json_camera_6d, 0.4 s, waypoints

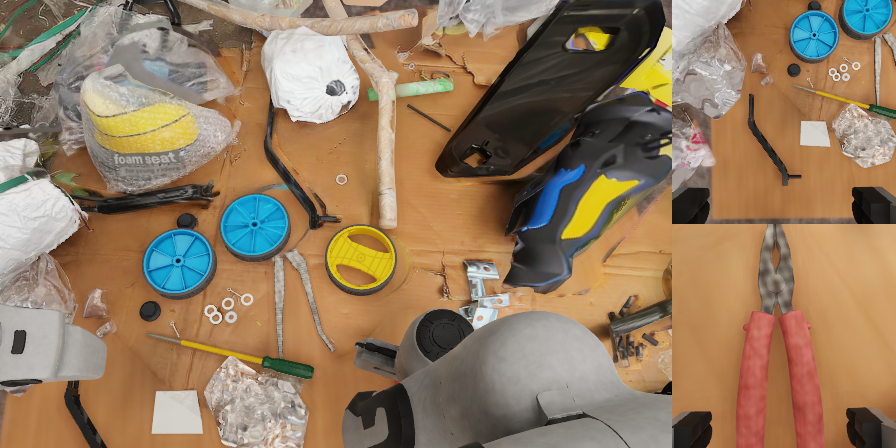R 127 248 912, 0 42 91, 95 28 -13, 76. L -340 165 637, -1 41 91, 100 -5 3, 78. Camera 973, 0 -41 -91
{"right": {"position": [0.127, 0.248, 0.912], "rotation": [0.309, -0.863, 0.401, 0.951, 0.279, -0.134], "gripper": 0.076}, "left": {"position": [-0.340, 0.165, 0.637], "rotation": [-0.056, -0.911, 0.409, 0.998, -0.048, 0.030], "gripper": 0.078}}

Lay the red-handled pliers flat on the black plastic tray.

{"right": {"position": [0.126, 0.257, 0.937], "rotation": [0.309, -0.863, 0.400, 0.951, 0.279, -0.133], "gripper": 0.076}, "left": {"position": [-0.340, 0.165, 0.637], "rotation": [-0.056, -0.911, 0.409, 0.998, -0.048, 0.030], "gripper": 0.078}}
